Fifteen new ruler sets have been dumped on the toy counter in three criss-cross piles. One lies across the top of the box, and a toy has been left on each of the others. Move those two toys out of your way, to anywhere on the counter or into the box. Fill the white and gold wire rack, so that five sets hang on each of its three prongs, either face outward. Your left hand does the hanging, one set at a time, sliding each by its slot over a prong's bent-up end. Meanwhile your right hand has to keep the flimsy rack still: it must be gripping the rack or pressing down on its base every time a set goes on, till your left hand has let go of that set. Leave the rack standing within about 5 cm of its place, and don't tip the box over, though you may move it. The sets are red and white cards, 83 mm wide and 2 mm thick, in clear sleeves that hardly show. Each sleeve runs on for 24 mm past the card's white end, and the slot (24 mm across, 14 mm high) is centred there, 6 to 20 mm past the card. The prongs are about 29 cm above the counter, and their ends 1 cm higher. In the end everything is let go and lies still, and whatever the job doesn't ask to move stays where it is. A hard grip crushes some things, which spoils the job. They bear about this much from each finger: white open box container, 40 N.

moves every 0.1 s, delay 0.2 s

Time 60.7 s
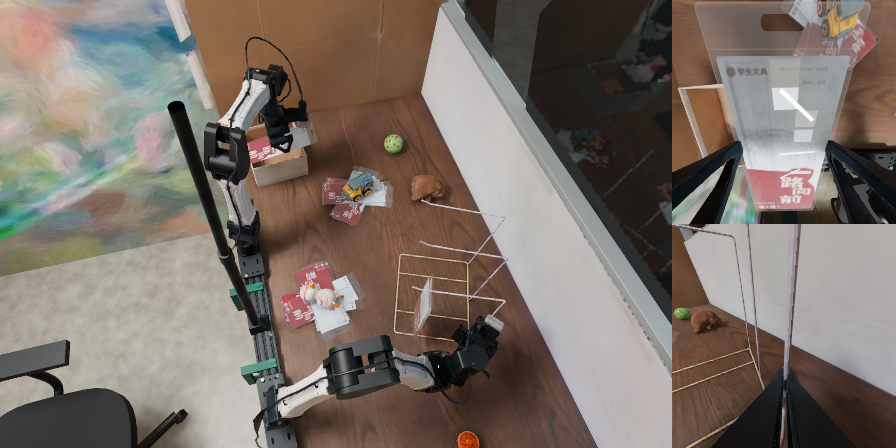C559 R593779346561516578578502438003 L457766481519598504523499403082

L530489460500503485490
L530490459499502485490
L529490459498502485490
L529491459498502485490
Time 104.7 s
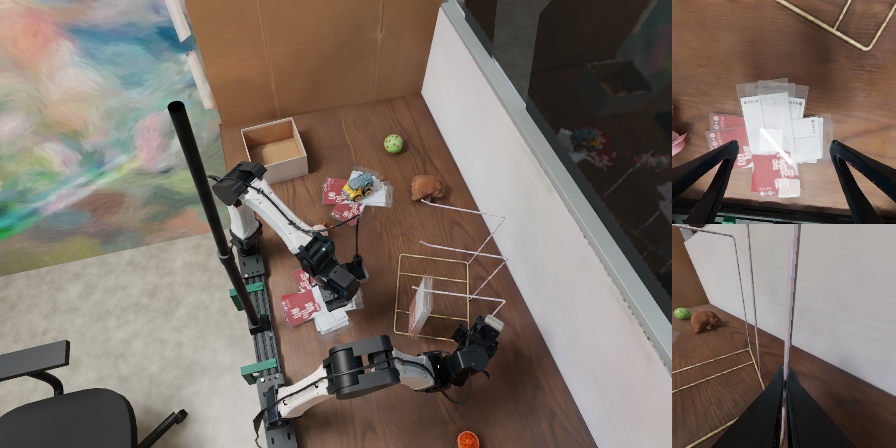C559 R593779346561516578578502438003 L495795371519598508534501406091

L480519504492493517500
L481519505496496513500
L484518506499498508500
L486517507501499506500
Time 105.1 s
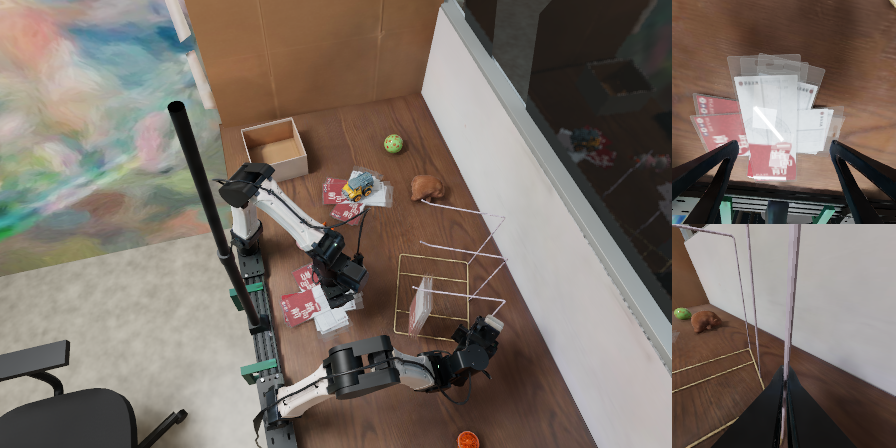C559 R593779346561516578578502438003 L493799372505600500541498409091

L489517507502499504500
L491516508502499504500
L490516509503499504500
L490516509503499503500
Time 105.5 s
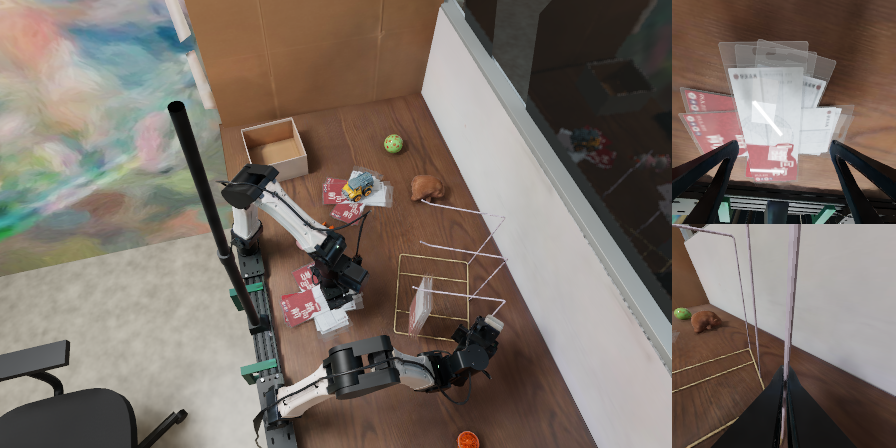C559 R593779346561516578578502438003 L491803372501600498542497409091

L490513508503500503500
L489510508503500503500
L490508508503500503500
L490507508503500503500
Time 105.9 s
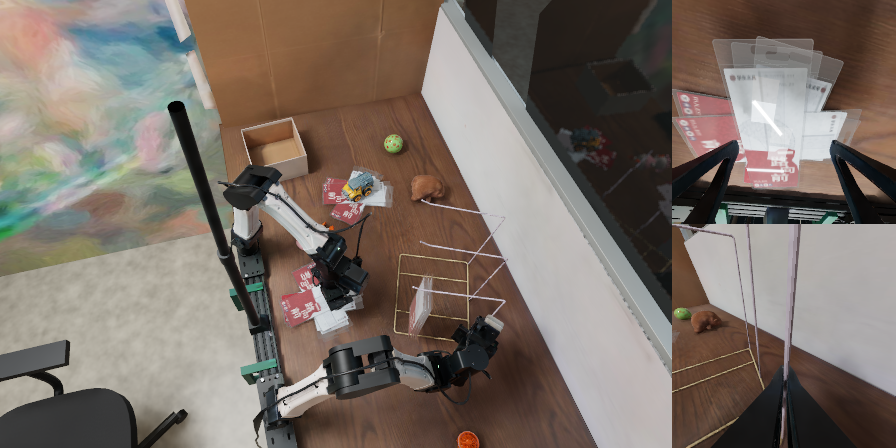C559 R593779346561516578578502438003 L491805372501600498543498410091

L490507507503500503500
L490507507503500503500
L492506506502500502500
L495503504
L498501503
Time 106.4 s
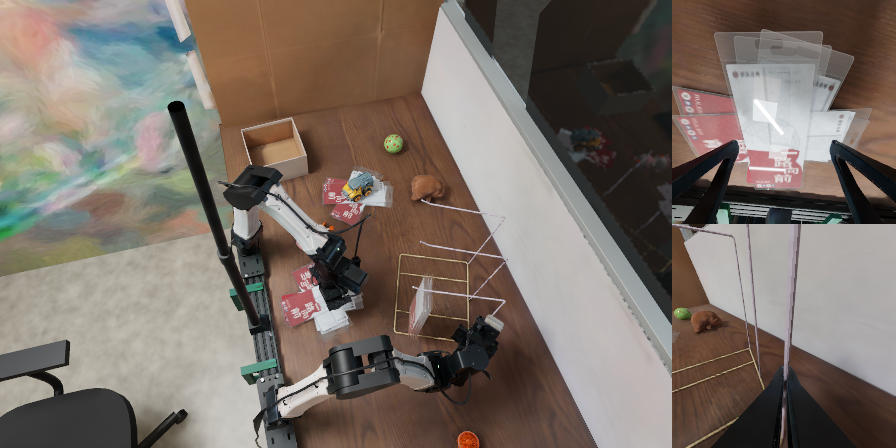C559 R593779346561516578578502438003 L490806373499600499543499410091

hold
hold
L500505503
L499509505501499499500
L499510506
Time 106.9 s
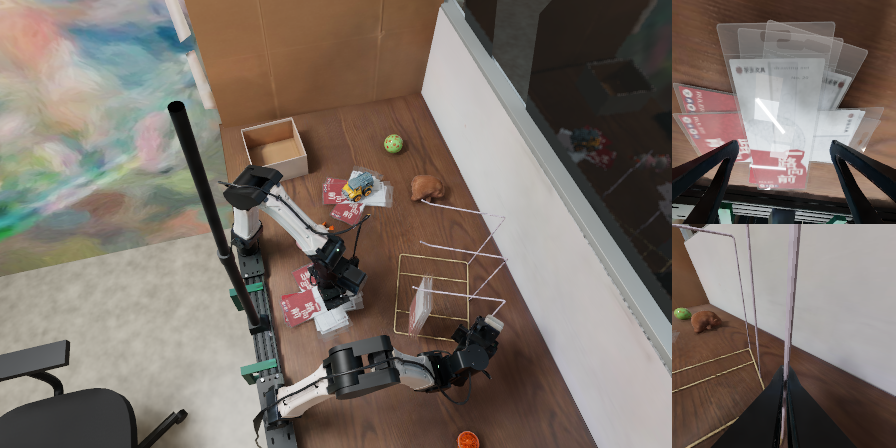C559 R593779346561516578578502438003 L488808374498600500543500410091

L499508505
L501508503
L501509502
L501508502
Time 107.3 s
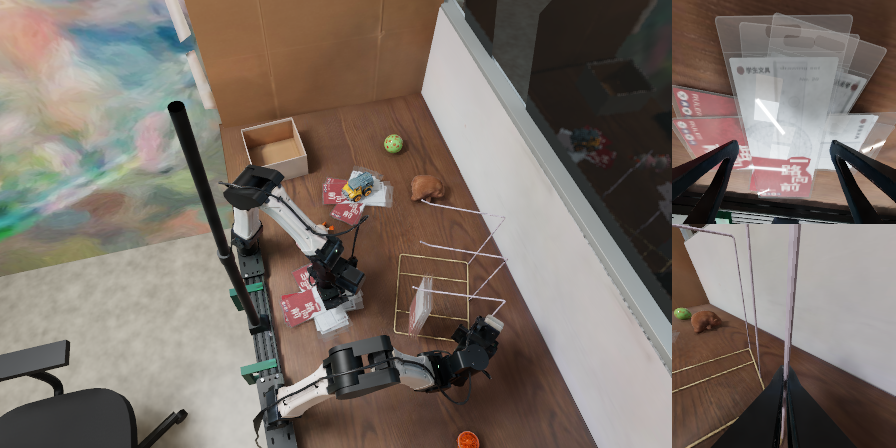C559 R593779346561516578578502438003 L488810375499600500543500410091

L500509502
L501509501
L500508501
L500505502
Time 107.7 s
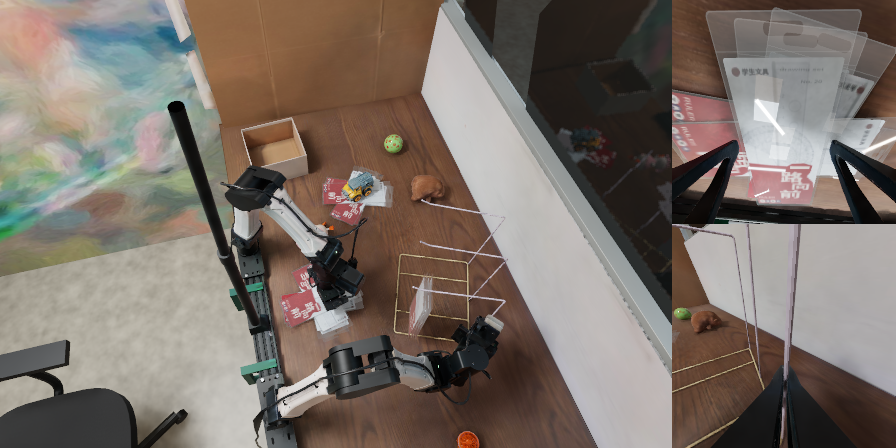C559 R593779346561516578578502438003 L488812375499600500543500410091

L500504502
L500503502
L500503502
L500503502
L500503502
L500503502
L500503502
L499502502
L499502502
L499502502
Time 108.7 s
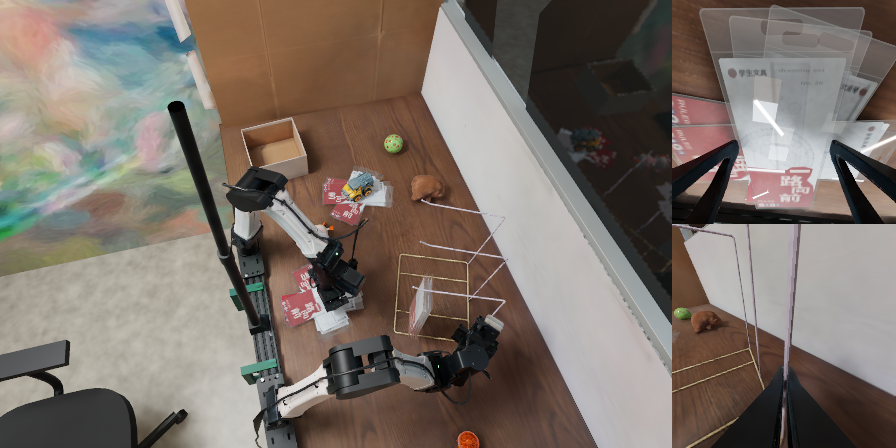C559 R593779346561516578578502438003 L488814375499600500543500410091

L499502502
L499501502
L499501502
L499501502
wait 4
L499501501500500500483
L500501501500500500483
L499500501500500501491
L498500501500500501491
L502493502500500501491
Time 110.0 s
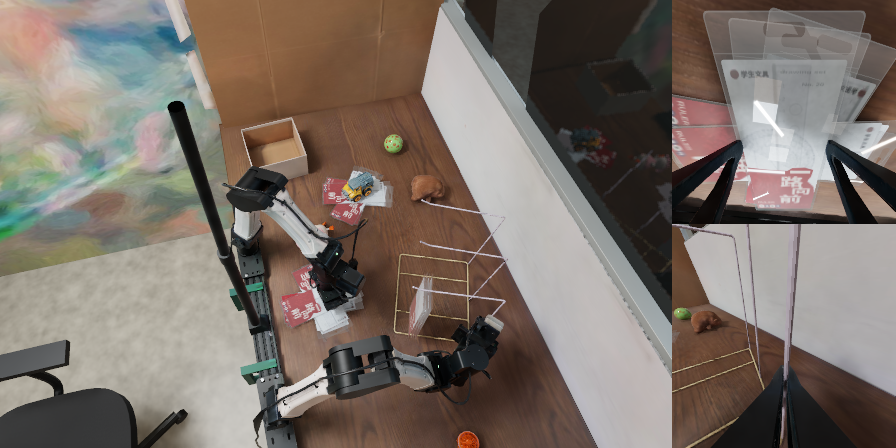C559 R593779346561516578578502438003 L489814375500600500543500410083

L505486503
L510475505
L516466502
L525456491498504490490
L531449482498508483490
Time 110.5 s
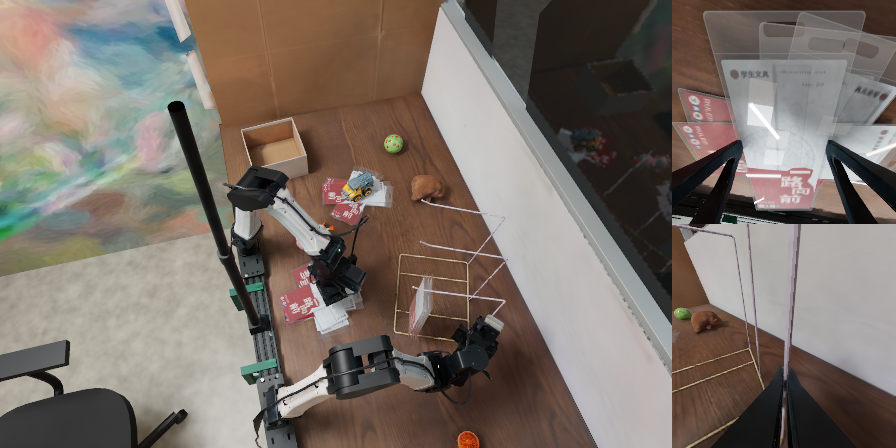C559 R593779346561516578578502438003 L487812380494600504545507411083

L531445478500510478490
L532441475501512474490
L531442473501513471490
L529444475501513471490
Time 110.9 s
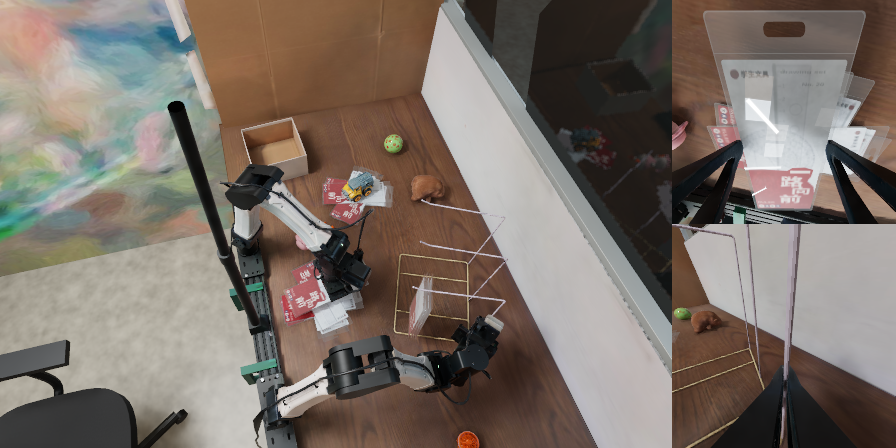C559 R593779346561516578578502438003 L493804380504599511541508409083

L529445475501513471490
L529445475501512471490
L529446474500512471490
L528446474500512470490
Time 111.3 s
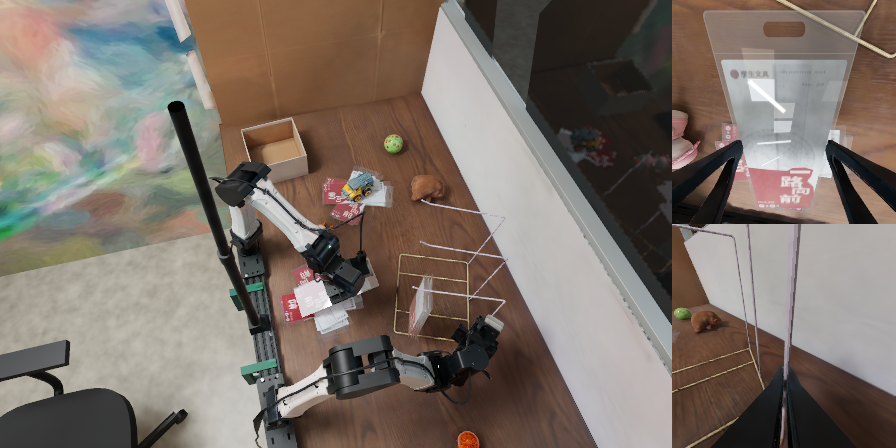C559 R593779346561516578578502438003 L501794375531594517529507405083

L525447476500512471490
L520450479501512472490
L516455481501512473490
L515457482502512474490
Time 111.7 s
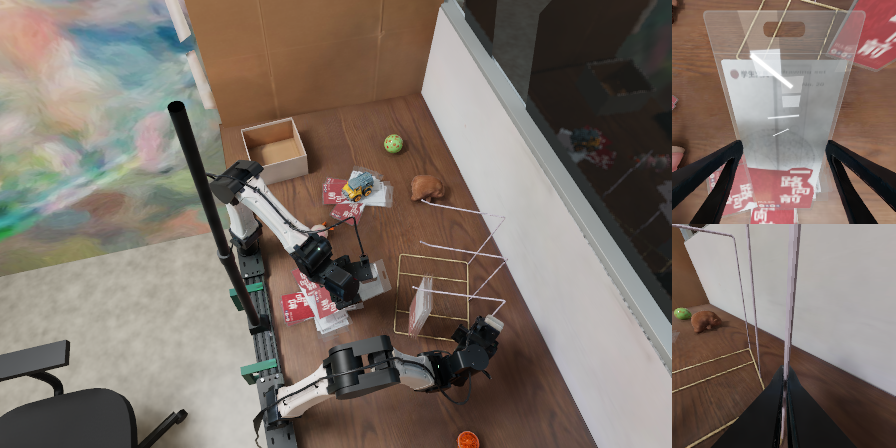C559 R593779346561516578578502438003 L509786370555583515522503402083

L514458482502512475490
L513459482502512475490
L512460482502513475490
L511461482502513475490
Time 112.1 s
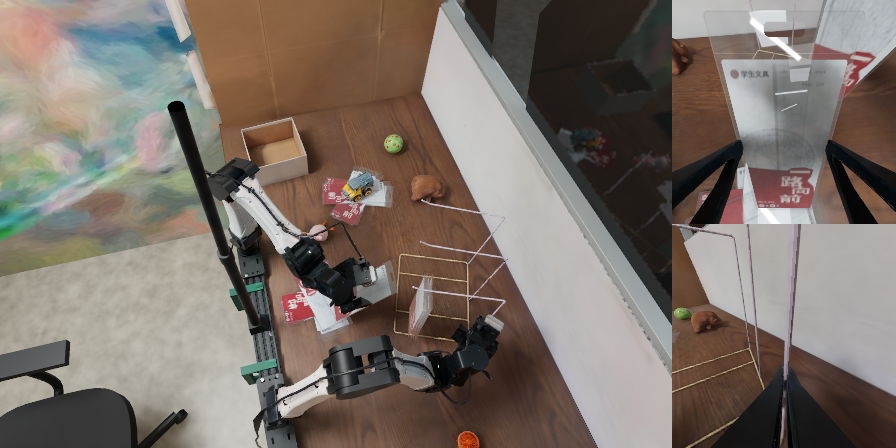C559 R593779346561516578578502438003 L517780365578562509512500401083

L510462481502513475490
L508463480502513476490
L508466479503513477490
L508471478504512478490
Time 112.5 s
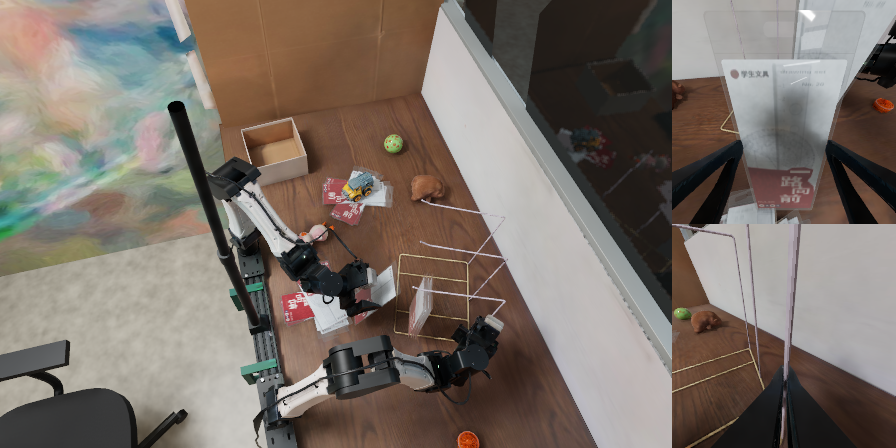C559 R593779346561516578578502438003 L523774362591540502504497400083

L509479478505512480490
L508484480505511483490
L506484479504511486490
L506484481503510490490
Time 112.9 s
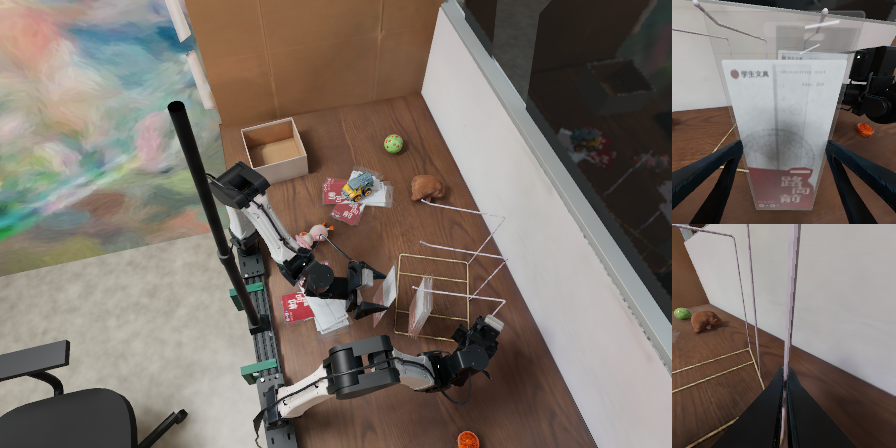C559 R593779346561516578578502438003 L527768358599515496496497400083

L507484482502510493490
L508483483500509494490
L508480482499509494490
L509477481498509493490
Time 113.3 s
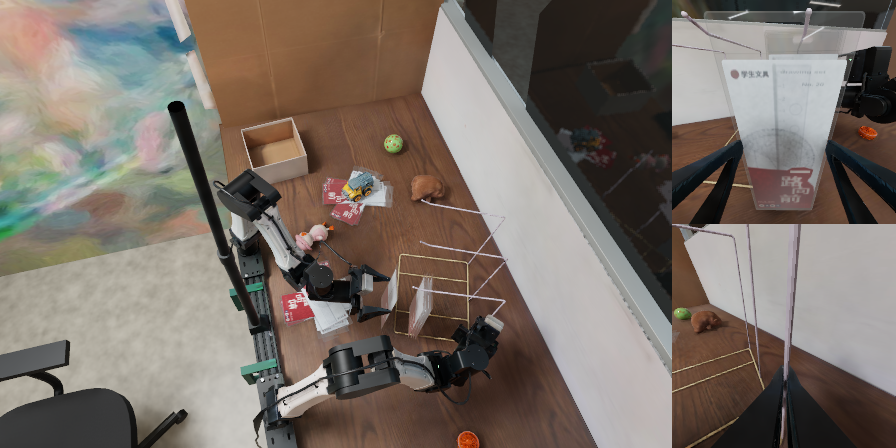C559 R593779346561516578578502438003 L530769357599508494493502400083

L508474481496509493490
L506472481496508493490
L504470480495508493490
L504468480495508493490
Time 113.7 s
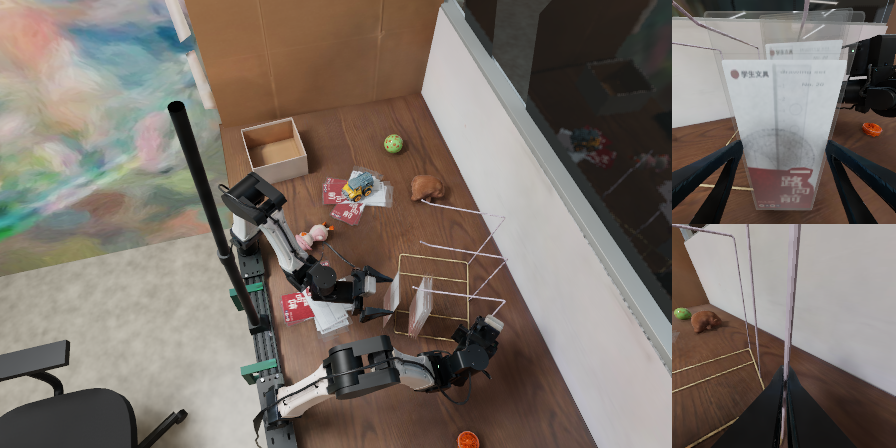C559 R593779346561516578578502438003 L531771357599508493492505400083

L504469480495508493490
L504469480495508493490
L502474484495507495490
L500482489497505497490
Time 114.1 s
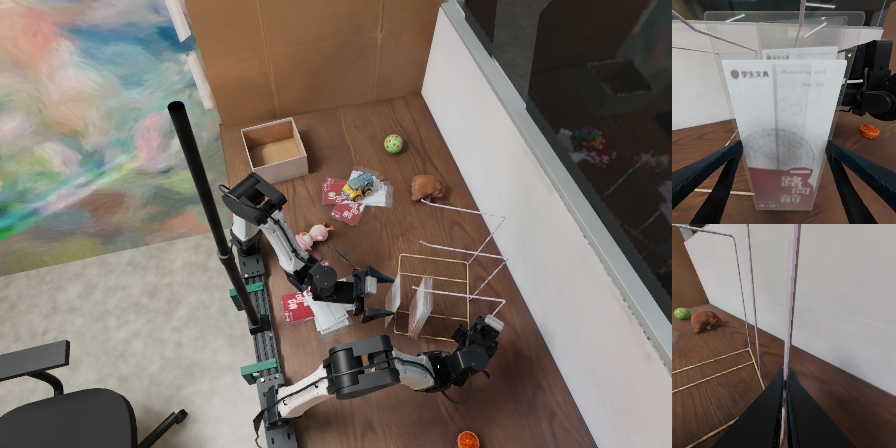C559 R593779346561516578578502438003 L532769355599506491491504401083

L498487494498503498490
L498489497498501498490
L498491499
L499495500
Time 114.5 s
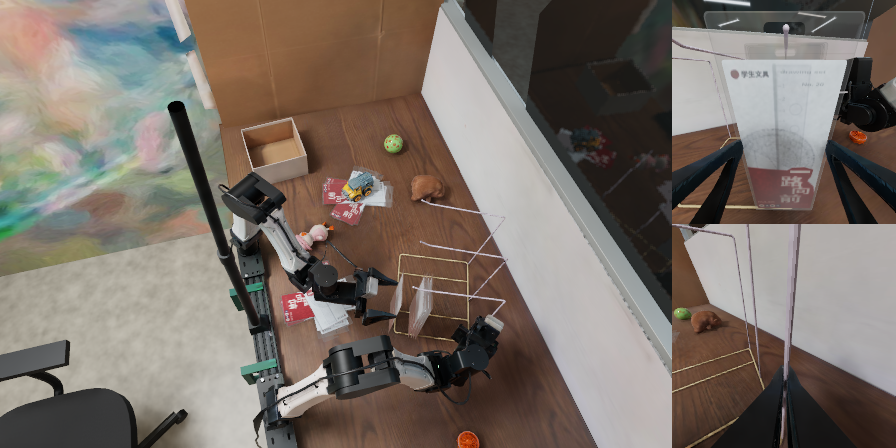C559 R593779346561516578578502438003 L533765352599503486486501401083

L499497501
hold
hold
hold
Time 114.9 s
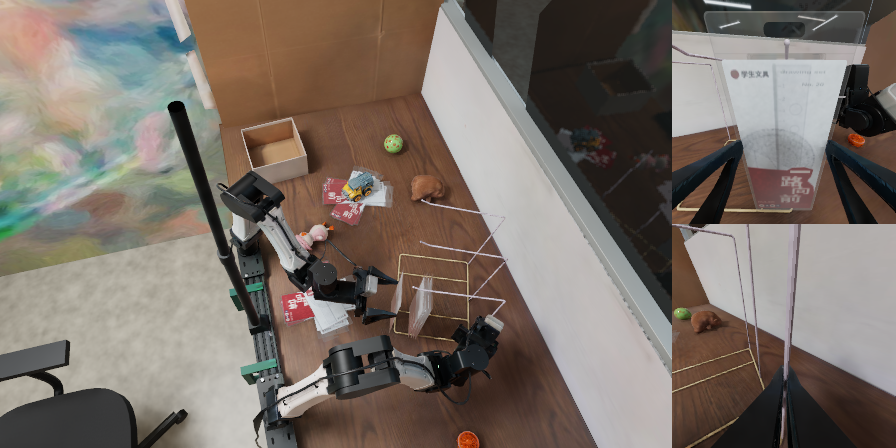C559 R593779346561516578578502438003 L532764352599502486486501401083

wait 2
L504500500
L507500499
L508500499
L508504498
L509508499
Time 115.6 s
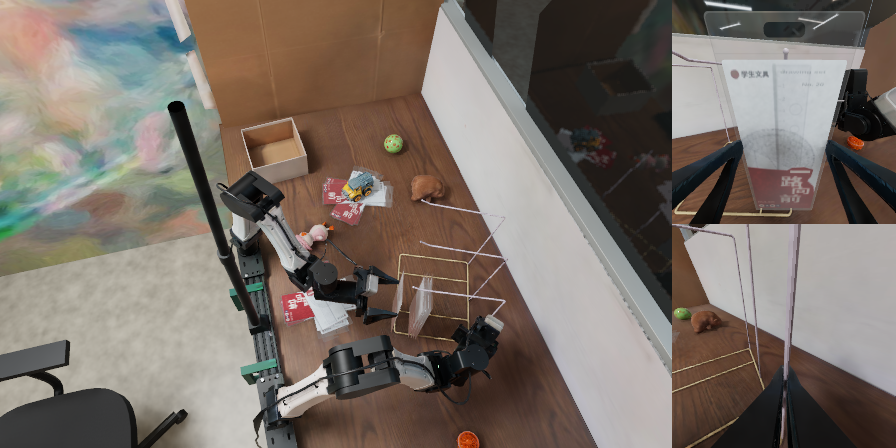C559 R593779346561516578578502438003 L533761352599500486486500401083

L511510500
L510513501502500502490
L508516500503500503490
L506518500503501503490
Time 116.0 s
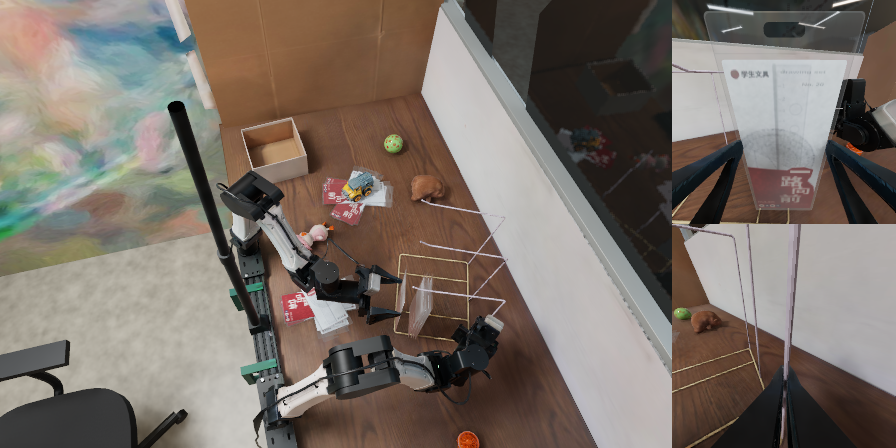C559 R593779346561516578578502438003 L535759351599498486486499401083

L505517500503501503490
L505517500503500503490
L505517500503500503490
L504513500502500502490
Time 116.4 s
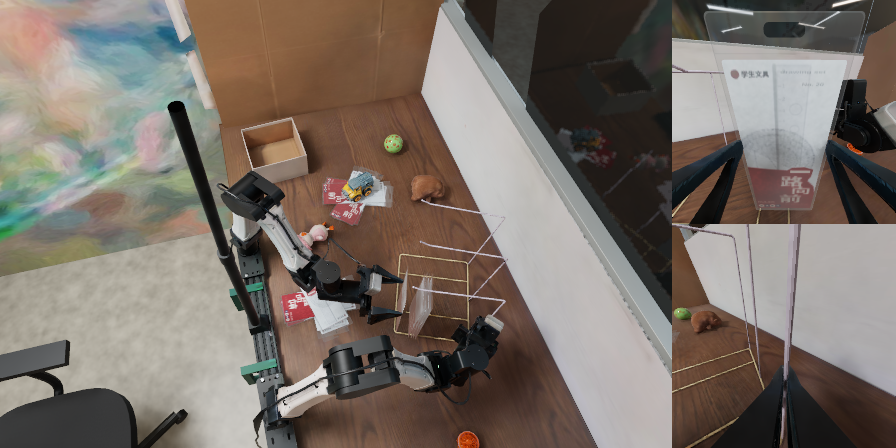C559 R593779346561516578578502438003 L535760351599499486486499401083

L502506501
hold
hold
hold
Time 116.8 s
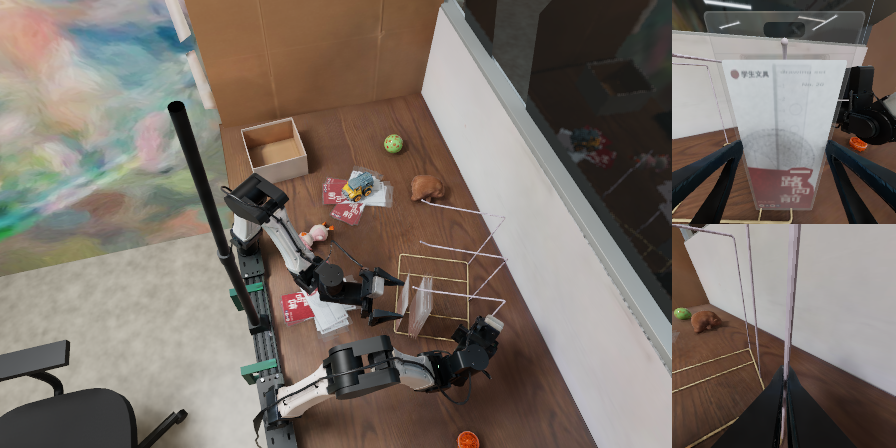C559 R593779346561516578578502438003 L536763351599501486486500401083

hold
L502501500
L504502500
L506501499
L506499499
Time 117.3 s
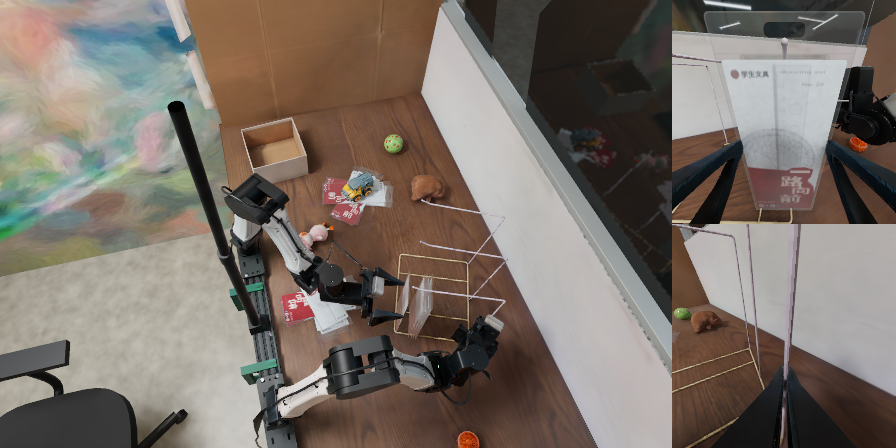C559 R593779346561516578578502438003 L537764351599501486486501401083

L506498498
L506498498
L508502498
L509504498
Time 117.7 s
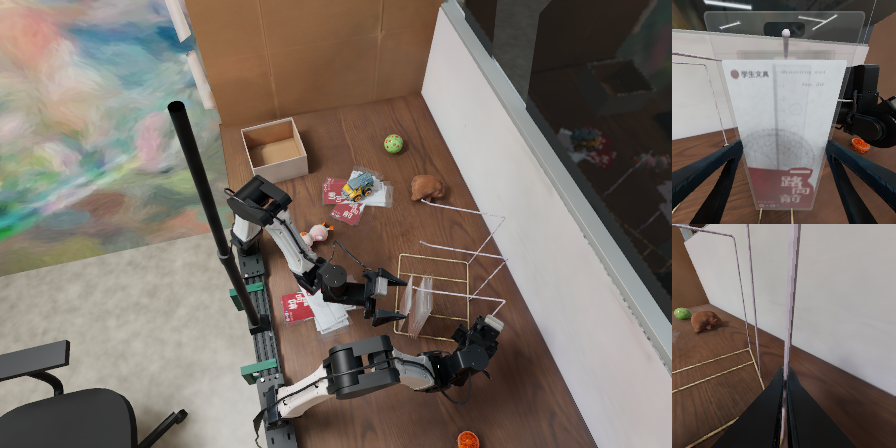C559 R593779346561516578578502438003 L538764351599501486486501401083

L508504498
L507503498
L506502498
L507503498
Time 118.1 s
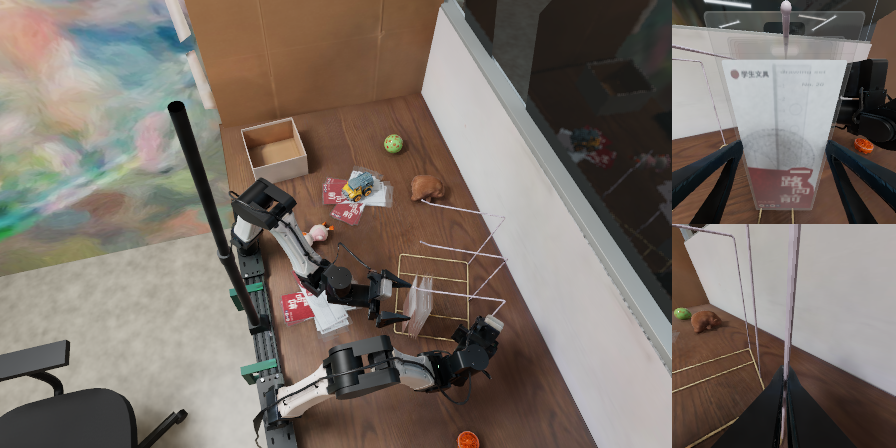C559 R593779346561516578578502438003 L541766351599502486486501401083

L507504499
L507503498
L504502499
L502501499
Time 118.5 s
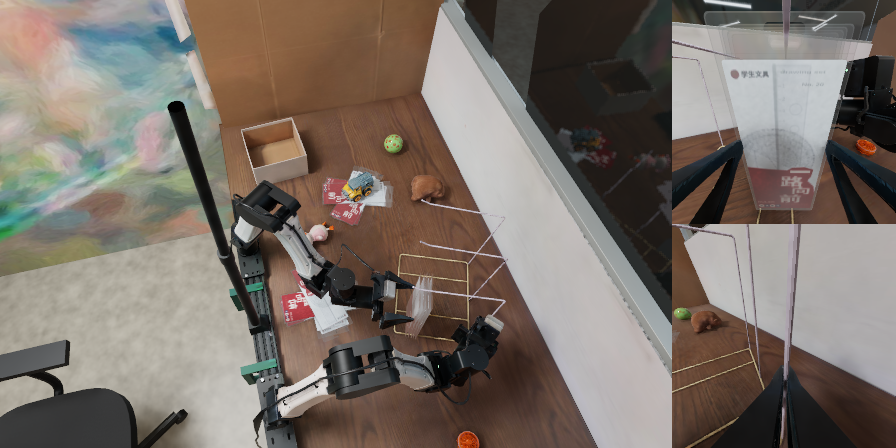C559 R593779346561516578578502438003 L544767351599501486486501401083

hold
hold
L501500499500500500514
L501500499500500500509
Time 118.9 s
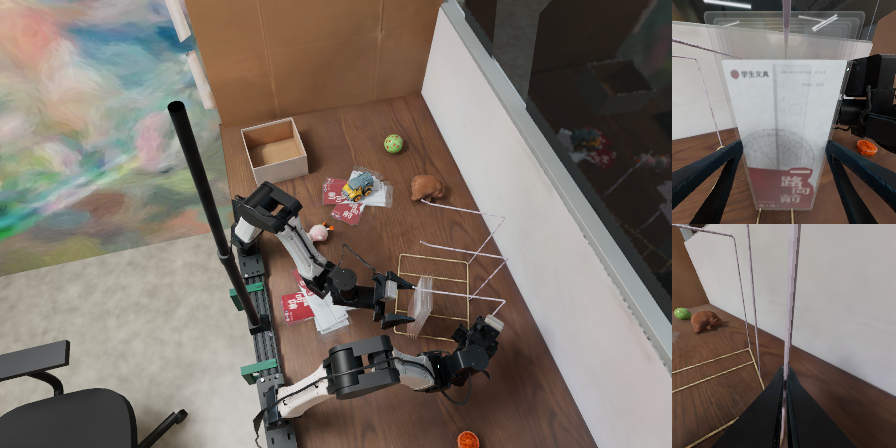C559 R593779346561516578578502438003 L544767350599501486486500401083

L500500499500500500507
L500501500
L491501501
L482502502
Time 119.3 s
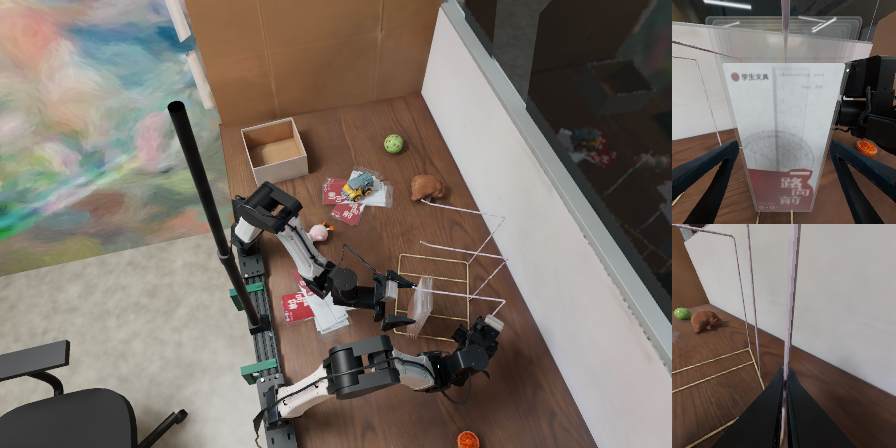C559 R593779346561516578578502438003 L544767350599501486486500401091

L472505505501503506500
L465507508502505510500
L462498507501509513500
L463497504499512515500
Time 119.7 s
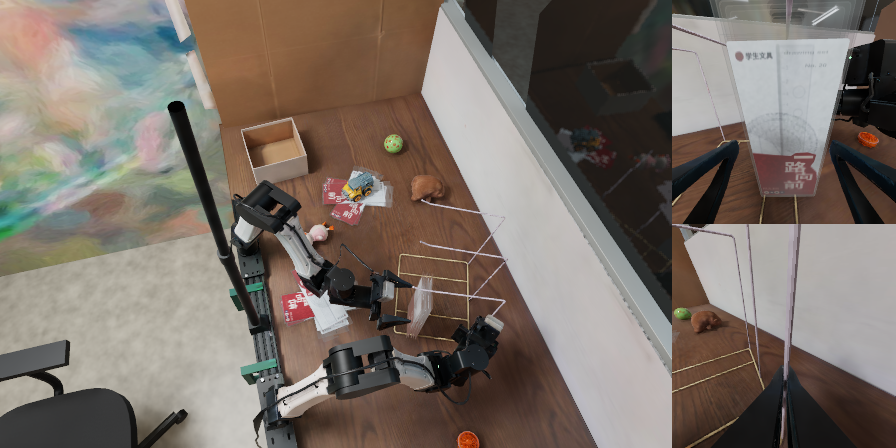C559 R593779346561516578578502438003 L540772353599509486485504401091

L465501503499515517500
L466505503499516518500
L468508504500516519500
L469509506501515519500
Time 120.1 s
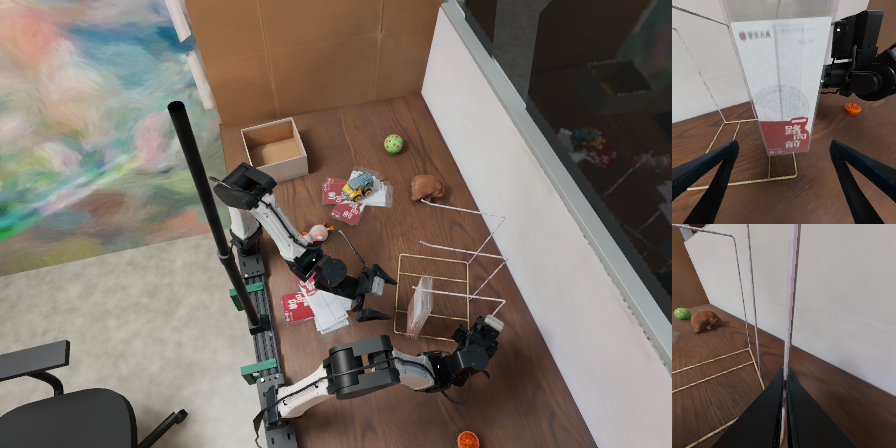C559 R593779346561516578578502438003 L529773355592530475472505404091

L469510505502515519500
L470508504503515518500
L472503502503516516500
L475497500504516514500
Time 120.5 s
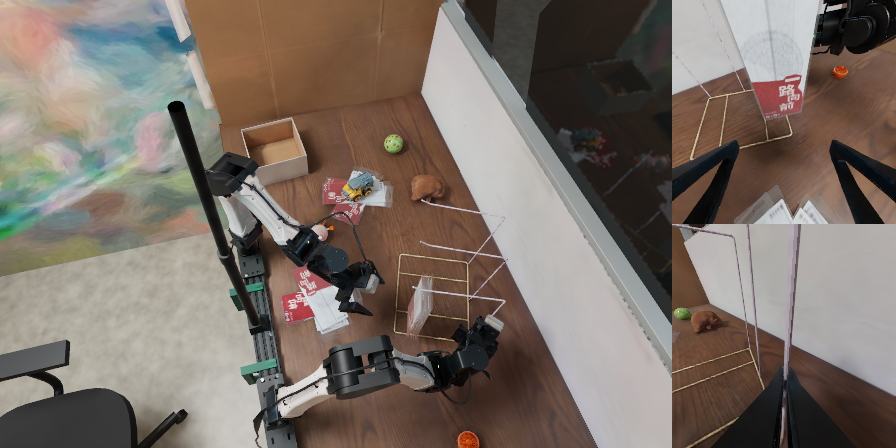C559 R593779346561516578578502438003 L521780359578553467460503408091

L476496500505517513500
L477497501506517513500
L477499502507517512500
L478499502508517511500
